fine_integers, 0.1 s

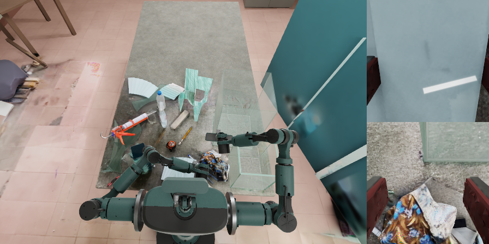R 469 -189 205, 40 -4 -91, -9 -100 0, 46. L 302 -26 72, 23 24 -94, -12 -95 -28, 61. Camera -128 -9 1357, 53 3 -85, 3 -100 -1
46907,-18893,20501,30534,-1398,6440,4605,30219,-2623,7169,-28510,2189,-3109,6098

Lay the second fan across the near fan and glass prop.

46917,-18875,20484,30534,-1394,6441,4632,30270,-2586,6545,-28491,2280,-3094,1957
